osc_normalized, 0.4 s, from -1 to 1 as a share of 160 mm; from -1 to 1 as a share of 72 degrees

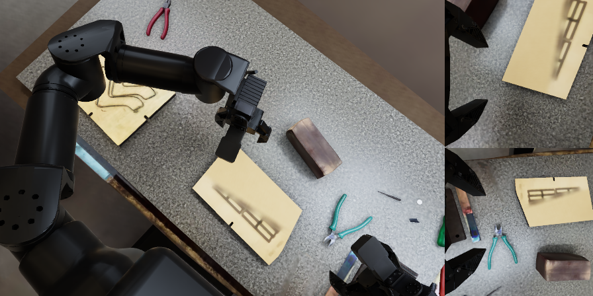R 343 -261 131, 4 25 -97, 99 -14 1, 103. L 412 158 90, 0 -1 -100, -34 94 -1, 103. Camera 204 34 930, 16 15 -98, 69 -72 0

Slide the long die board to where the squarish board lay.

done
